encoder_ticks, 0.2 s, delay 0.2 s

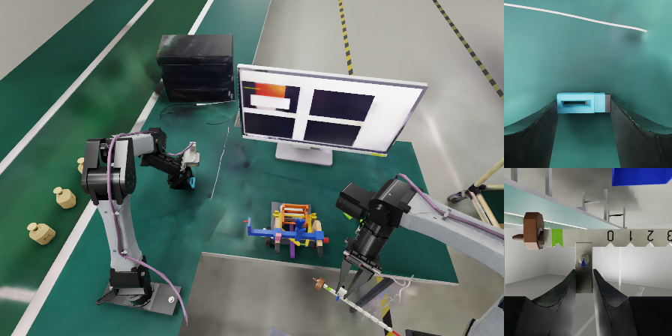R joints 56 104 90 -84 -44 77, 55 -88 216, -63 30 -71, -42 -91 -1, 16. L joints 12 122 80 -47 46 88, 394 402 21, 15 -70 -70, -97 -23 1, 51. Camera -141 80 869, 60 11 -79, 18 -98 0
2680,3236,3072,1089,1550,2920,16,2184,3432,2954,1508,2570,3052,51

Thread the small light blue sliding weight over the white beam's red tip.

2687,3218,3014,1097,1609,2776,0,2197,3361,3031,1352,2562,3066,8
